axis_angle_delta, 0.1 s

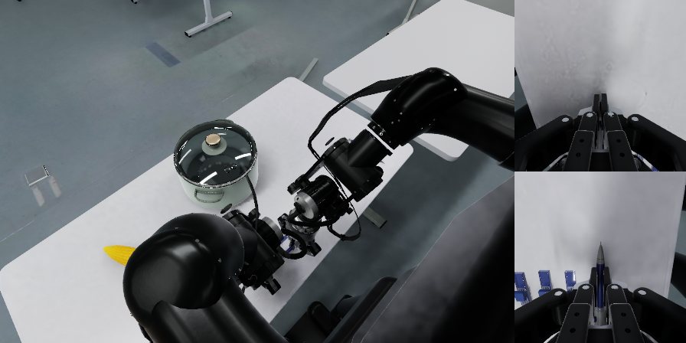R 287 -14 15, 0 4 -100, -100 -2 0, 9. L 286 116 17, 0 0 -100, 100 2 0, 5. Camera 166 219 725, 43 -36 -83, -64 -77 0

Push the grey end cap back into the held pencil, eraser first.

right rotation: 0.51 0.70 0.50 0.1; gripper: 0.0
left position: -0.1 -0.2 0.0; rotation: -0.13 0.99 -0.01 0.3; gripper: 0.0
